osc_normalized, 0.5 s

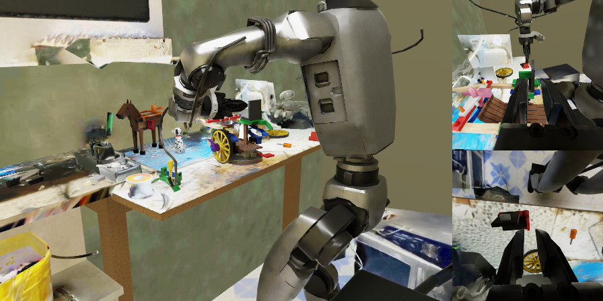R 163 -254 73, -8 3 -100, -11 99 4, 15. L 212 54 148, -22 -97 -8, -98 22 2, 17. Camera -363 749 302, 64 -71 -29, -74 -67 0

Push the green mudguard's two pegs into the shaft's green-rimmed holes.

[-0.006, -0.008, -0.042, 0.005, -0.124, 0.110, 0.64, 0.000, 0.000, 0.000, 0.000, 0.000, 0.000, 0.57]
